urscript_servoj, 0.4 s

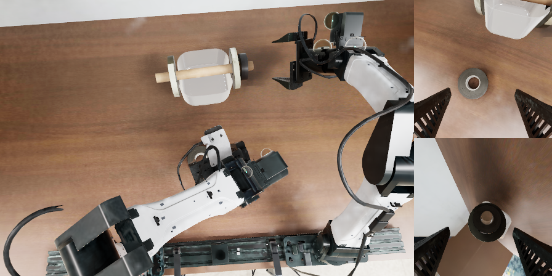R joints -6 116 81 -23 -45 81, 489 -180 121, 45 66 -60, -79 -3 -62, 92. L joints -63 102 66 -50 -40 -82, 243 10 94, 60 24 -77, 35 -94 -1, 92. Camera 60 30 791, 31 -1 -95, -7 -100 -1
servoj([-0.1010, 2.0284, 1.4224, -0.4037, -0.7857, 1.4101]) # right
rq_move(2) # right
servoj([-1.1059, 1.7794, 1.1453, -0.8656, -0.7018, -1.4399]) # left
rq_move(1) # left

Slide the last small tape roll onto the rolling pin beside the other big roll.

servoj([-0.1088, 2.0285, 1.4405, -0.4152, -0.7936, 1.3897]) # right
rq_move(0) # right
servoj([-1.1059, 1.7795, 1.1453, -0.8657, -0.7004, -1.4399]) # left
rq_move(0) # left
